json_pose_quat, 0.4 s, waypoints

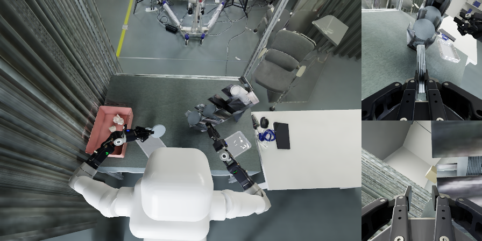R 431 -203 274, 90 44 9, 31 -47 -83, 34. L 399 141 225, 33 -87 -37, -79 -47 38, 11. Camera -15 -25 1223, 44 -1 -90, 1 -100 2
{"right": {"position": [0.431, -0.203, 0.274], "rotation": [0.485, -0.652, 0.176, -0.556], "gripper": 0.034}, "left": {"position": [0.399, 0.141, 0.225], "rotation": [0.407, 0.767, -0.314, 0.384], "gripper": 0.011}}

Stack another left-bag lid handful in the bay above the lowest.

{"right": {"position": [0.392, -0.134, 0.325], "rotation": [0.599, -0.614, 0.113, -0.501], "gripper": 0.036}, "left": {"position": [0.412, 0.063, 0.316], "rotation": [0.602, 0.703, -0.240, 0.292], "gripper": 0.000}}
